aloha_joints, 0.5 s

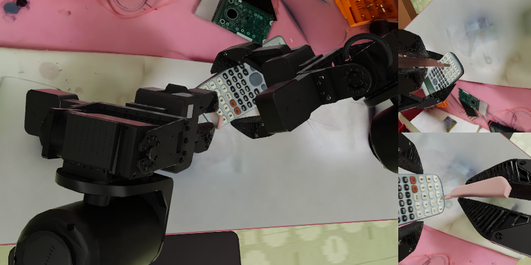R joints -30 -44 56 -127 31 35 73, 362 -52 85, 14 38 -91, 86 41 30, 77. L joints 14 11 -22 -143 122 -19 83, 309 -4 162, 30 -63 -72, 89 -8 44, 16. Camera 150 198 731, 23 -30 -93, -7 -95 29
[0.243, 0.199, -0.380, -2.491, 2.121, -0.340, 1.456, 0.18, -0.521, -0.763, 0.974, -2.224, 0.549, 0.615, 1.274, 0.83]

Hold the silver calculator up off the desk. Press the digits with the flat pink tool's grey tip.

[0.214, 0.290, -0.431, -2.485, 2.174, -0.419, 1.390, 0.02, -0.521, -0.763, 0.974, -2.224, 0.550, 0.615, 1.274, 0.66]
